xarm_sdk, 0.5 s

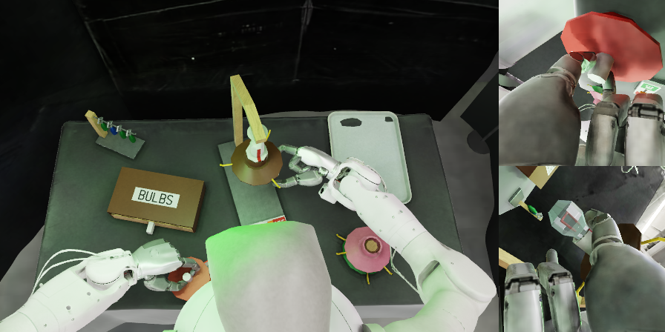R 464 -45 169, -18 92 -34, -98 -19 0, 61, tips -55 -60 201, -53 -133 200, -26 -78 97, -6 -80 91, 13 -86 81. L 209 186 84, -23 -43 -87, 81 -58 7, 17, tips -42 84 192, -43 110 194, -25 79 97, -4 81 92, 15 86 82. Camera 48 38 1169, 40 -2 -92, -3 -100 0
right.set_servo_cartesian([464.3, -45.2, 169.4, 179.5, 70.0, -79.5])
right.set_gripper_position(546)
right.move_thumb(-55.2, -59.8, 200.5)
right.move_index(-53.0, -132.5, 200.5)
right.move_middle(-25.6, -77.5, 96.6)
right.move_ring(-5.6, -80.4, 90.6)
right.move_little(13.0, -86.4, 80.6)
left.set_servo_cartesian([208.9, 185.8, 84.5, 175.2, 29.0, 52.0])
left.set_gripper_position(149)
left.move_thumb(-42.2, 83.8, 192.3)
left.move_index(-43.4, 110.5, 193.5)
left.move_middle(-24.8, 78.5, 97.3)
left.move_ring(-3.9, 80.8, 92.5)
left.move_little(14.8, 85.7, 81.9)

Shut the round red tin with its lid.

right.set_servo_cartesian([464.2, -45.0, 169.4, 179.3, 70.0, -79.7])
right.set_gripper_position(565)
right.move_thumb(-54.8, -60.7, 200.5)
right.move_index(-52.9, -132.1, 200.5)
right.move_little(13.0, -86.5, 80.5)
left.set_servo_cartesian([205.6, 124.8, 87.0, 178.3, 25.7, 41.7])
left.set_gripper_position(76)
left.move_index(-43.4, 110.4, 193.5)
left.move_little(14.7, 85.7, 81.8)
